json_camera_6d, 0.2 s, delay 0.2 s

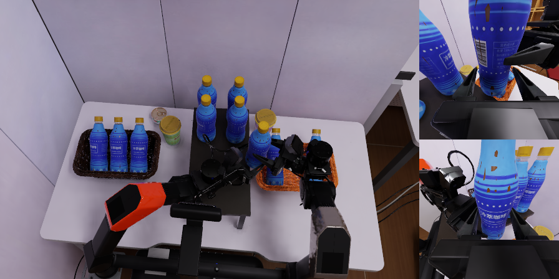R 152 24 1084, -89 -39 22, 45 -77 46, 60. L 145 47 1117, 81 -51 30, 59 70 -40, 77. Camera 1262, 0 -51 -86
{"right": {"position": [0.152, 0.024, 1.084], "rotation": [0.009, -0.508, -0.861, 0.447, -0.768, 0.458], "gripper": 0.060}, "left": {"position": [0.145, 0.047, 1.117], "rotation": [0.006, -0.497, -0.868, 0.590, 0.703, -0.398], "gripper": 0.077}}

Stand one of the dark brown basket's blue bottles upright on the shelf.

{"right": {"position": [0.152, 0.023, 1.084], "rotation": [0.009, -0.508, -0.861, 0.451, -0.767, 0.457], "gripper": 0.046}, "left": {"position": [0.144, 0.044, 1.118], "rotation": [0.006, -0.497, -0.868, 0.584, 0.706, -0.400], "gripper": 0.044}}
